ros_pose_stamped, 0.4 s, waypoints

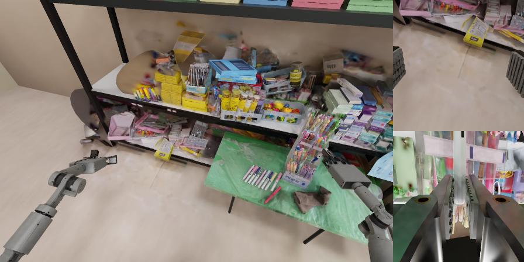R 599 -590 273, 97 -3 -24, 3 100 0, 10. L 612 444 230, 75 0 -66, 1 -100 2, 81. Base. Camera 60 0 957, 71 1 -71, 0 -100 -1
right_pose: {position: {x: 0.5995, y: -0.5898, z: 0.2734}, orientation: {x: 0.012, y: 0.786, z: -0.011, w: 0.618}}
right_gripper: {position: 0.0101}
left_pose: {position: {x: 0.6124, y: 0.4438, z: 0.2303}, orientation: {x: 0.910, y: 0.009, z: 0.414, w: 0.006}}
left_gripper: {position: 0.0806}
base: {forward: 0.0000, left: 0.0000, turn_left: 0.000}

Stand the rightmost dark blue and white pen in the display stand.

right_pose: {position: {x: 0.5986, y: -0.5885, z: 0.2497}, orientation: {x: 0.014, y: 0.786, z: -0.008, w: 0.618}}
right_gripper: {position: 0.0000}
left_pose: {position: {x: 0.6126, y: 0.4436, z: 0.2301}, orientation: {x: 0.910, y: 0.010, z: 0.414, w: 0.006}}
base: {forward: 0.0000, left: -0.0001, turn_left: 0.000}
